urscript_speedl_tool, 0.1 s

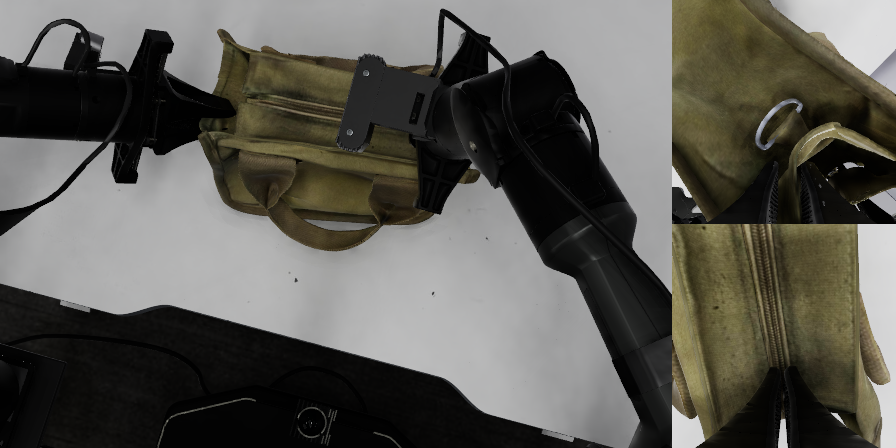R 81 669 222, -12 95 27, 27 -23 93, 1. L -109 685 238, 84 54 12, 35 -68 64, 11. Camera 863, 0 98 20, 100 0 0

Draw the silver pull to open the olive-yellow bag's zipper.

speedl(in_tool([-0.028, 0.005, -0.001, 0.00, 0.00, 0.00]), a=5) # right
rq_move(253) # right
speedl(in_tool([0.000, 0.000, 0.000, 0.00, 0.00, 0.00]), a=5) # left
rq_move(255) # left
